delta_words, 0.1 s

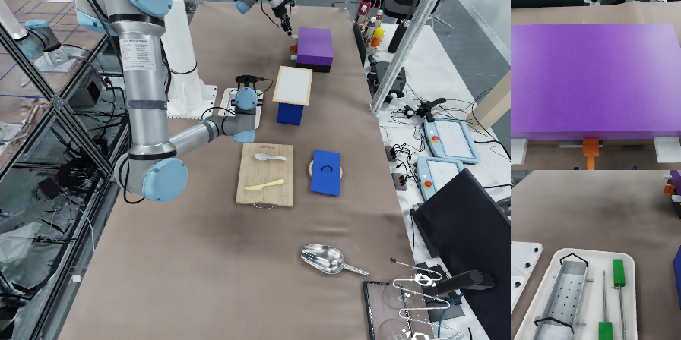R -33 818 928, -2 71 70, 100 1 2, 45. L 214 830 1587, 50 86 -6, -12 0 -99, 48. Camera 994, 1 82 57, 100 -1 0

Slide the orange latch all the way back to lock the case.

R right 0 close 1 L left 2 up 11 away 3 tipaway 0 open 1
